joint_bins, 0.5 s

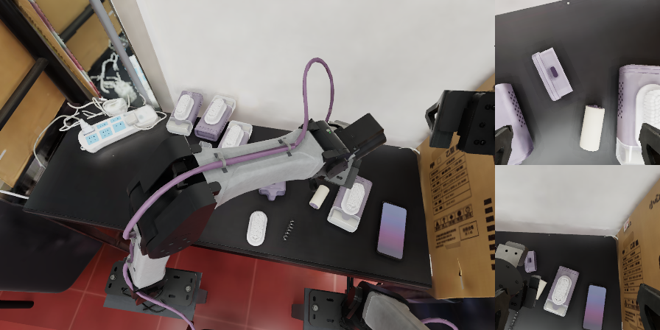R joints -12 69 105 -82 -7 -11, 254 -265 421, 71 -4 -70, 1 -100 6, 90. L joints -55 114 93 -44 -15 -36, 308 -135 143, 44 -18 -88, -29 -96 5, 90. Camera -12 6 717, 45 6 -89, 13 -99 0

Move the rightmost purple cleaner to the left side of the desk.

128 128 128 128 128 128 255 118 165 166 127 128 126 255
